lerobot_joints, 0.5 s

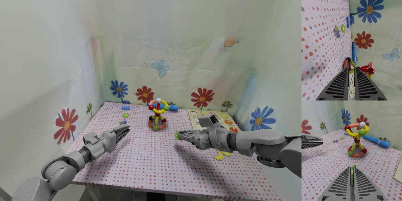R joints -96 -42 14 -145 44 -57 12, 312 -126 112, 64 52 -57, 61 -79 -5, 7. L joints 96 6 -20 -117 -111 45 22, 367 153 95, 82 -51 -25, 23 -11 97, 15. Base. Camera -116 25 587, 84 0 -54, 0 -100 0
{"right_j1.pos": -96.1, "right_j2.pos": -42.3, "right_j3.pos": 13.8, "right_j4.pos": -145.4, "right_j5.pos": 44.5, "right_j6.pos": -57.1, "right_j7.pos": 11.7, "right_grip.pos": 6, "left_j1.pos": 95.8, "left_j2.pos": 6.5, "left_j3.pos": -19.6, "left_j4.pos": -117.4, "left_j5.pos": -110.5, "left_j6.pos": 45.4, "left_j7.pos": 22.2, "left_grip.pos": 13, "forward.pos": 0.0, "left.pos": 0.0, "turn_left.pos": 0.0}

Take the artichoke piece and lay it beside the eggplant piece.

{"right_j1.pos": -90.5, "right_j2.pos": -47.3, "right_j3.pos": 10.0, "right_j4.pos": -142.1, "right_j5.pos": 45.2, "right_j6.pos": -55.3, "right_j7.pos": 18.8, "right_grip.pos": 1, "left_j1.pos": 96.9, "left_j2.pos": 8.4, "left_j3.pos": -17.9, "left_j4.pos": -116.1, "left_j5.pos": -109.4, "left_j6.pos": 51.0, "left_j7.pos": 14.7, "left_grip.pos": 14, "forward.pos": -0.2, "left.pos": 0.0, "turn_left.pos": 0.0}
